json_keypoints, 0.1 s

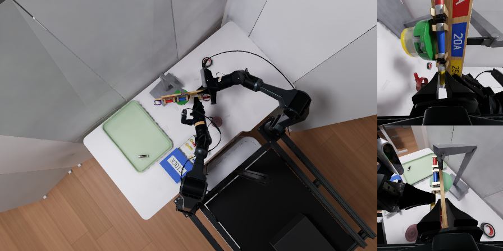R 383 -100 233, 41 63 -67, 84 -54 1, 9. L 367 -64 206, 81 -50 -29, 19 -24 95, 12. Camera 179 144 1284, 10 -9 -99, -65 -76 0
{"right": {"points": [334.2, -175.4, 313.2, 370.7, -92.6, 233.1, 395.0, -108.1, 233.4]}, "left": {"points": [269.0, -3.6, 240.8, 369.8, -67.7, 221.3, 363.6, -60.0, 190.5]}}

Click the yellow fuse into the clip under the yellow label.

{"right": {"points": [332.7, -173.8, 312.3, 372.1, -93.1, 232.1, 389.1, -103.6, 232.4]}, "left": {"points": [262.9, 1.8, 240.9, 362.9, -61.1, 217.3, 359.1, -56.8, 198.2]}}
